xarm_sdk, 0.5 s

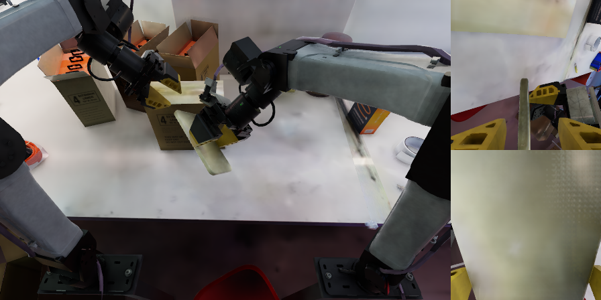R 236 45 204, -22 69 -69, 56 -48 -67, 89. L 328 134 265, 5 -67 -74, 22 -71 67, 39. Camera -83 0 570, 63 1 -78, 1 -100 -1
right.set_servo_cartesian([236.1, 45.0, 204.1, -135.7, -16.4, 34.1])
right.set_gripper_position(798)
left.set_servo_cartesian([327.9, 134.0, 264.5, 138.0, 6.6, 11.5])
left.set_gripper_position(355)

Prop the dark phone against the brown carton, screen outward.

right.set_servo_cartesian([235.4, 43.6, 205.2, -136.1, -16.4, 33.9])
right.set_gripper_position(638)
left.set_servo_cartesian([327.9, 133.6, 264.5, 138.0, 6.6, 11.5])
left.set_gripper_position(347)
